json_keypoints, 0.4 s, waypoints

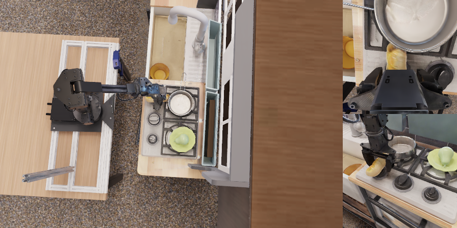R 252 61 37, -1 0 -100, 9 -100 0, 55. Camera 315 -122 1033, 0 13 -99, 100 5 0
{"arm": {"points": [252.8, 60.5, 156.5, 248.2, 98.3, 36.7, 255.3, 23.4, 36.4]}}

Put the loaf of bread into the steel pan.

{"arm": {"points": [252.4, 63.2, 155.6, 251.5, 73.8, 35.7, 253.2, 53.8, 35.6]}}
